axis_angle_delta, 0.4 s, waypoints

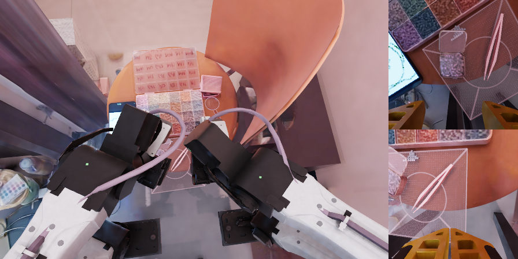R 156 -41 79, 30 23 -93, 5 -97 -22, 0. L 172 82 90, 25 -15 -96, -50 -86 1, 50. Camera 62 16 625, 31 -8 -95, -11 -99 5

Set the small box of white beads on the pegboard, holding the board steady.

right position: 0.6 0.2 1.6; rotation: 0.47 -0.85 -0.23 2.1
left position: 0.5 -0.1 1.3; rotation: -0.35 -0.94 0.00 2.1; gripper: 5.0
